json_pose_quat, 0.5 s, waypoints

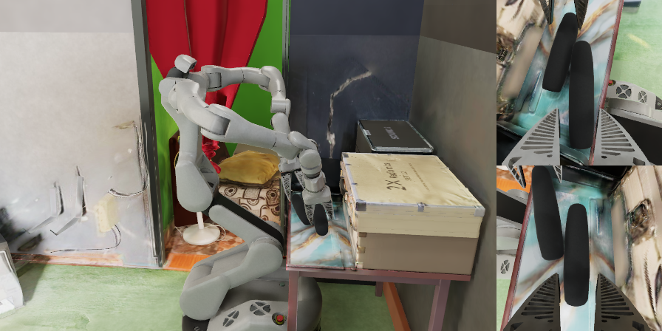R 296 -237 62, 19 35 -92, 98 3 22, 68. L 207 -31 63, 28 -29 -92, -95 -23 -21, 68. Base. Camera 177 -1789 840, -10 93 -34, 99 11 0
{"right": {"position": [0.296, -0.237, 0.062], "rotation": [0.051, -0.668, -0.715, -0.198], "gripper": 0.068}, "left": {"position": [0.207, -0.031, 0.063], "rotation": [0.025, 0.758, -0.620, 0.203], "gripper": 0.068}, "base": [0.000, 0.000, 0.000]}

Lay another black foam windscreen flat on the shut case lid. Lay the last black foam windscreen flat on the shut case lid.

{"right": {"position": [0.301, -0.226, 0.032], "rotation": [0.048, -0.666, -0.719, -0.194], "gripper": 0.030}, "left": {"position": [0.212, -0.040, 0.033], "rotation": [0.024, 0.760, -0.617, 0.200], "gripper": 0.030}, "base": [0.000, 0.000, -0.001]}
